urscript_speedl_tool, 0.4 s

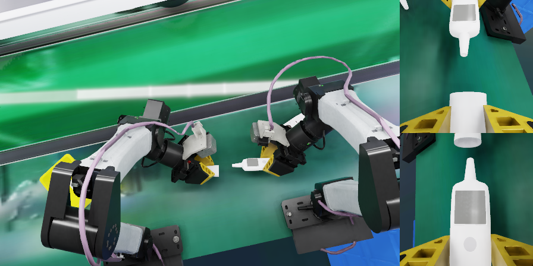R 91 799 153, -65 65 -40, -6 47 88, 31. L -47 808 140, 79 56 -24, 6 -47 -88, 25. Camera 877, -8 96 28, 100 9 0

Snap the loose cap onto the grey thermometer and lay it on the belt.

speedl(in_tool([0.000, 0.000, 0.000, 0.00, 0.00, 0.00]), a=5) # right
rq_move(255) # right
speedl(in_tool([0.013, -0.001, 0.022, -0.03, 0.00, 0.00]), a=5) # left
rq_move(255) # left
